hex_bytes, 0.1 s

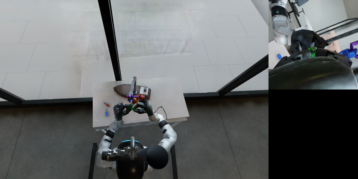R 8 862 262, -99 1 -15, -6 -93 37, 9, tips -28 78 129, -22 88 127, -57 44 58. L -19 874 278, 91 -16 39, -27 -93 25, 24, tips 23 62 121, 23 90 125, 50 34 46. Camera 1100, 1 91 42, 100 -1 0

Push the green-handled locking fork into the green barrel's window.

800800800800800800FFF8008008008008008008008008008038057FD800800800FFF800800800800800800800800800
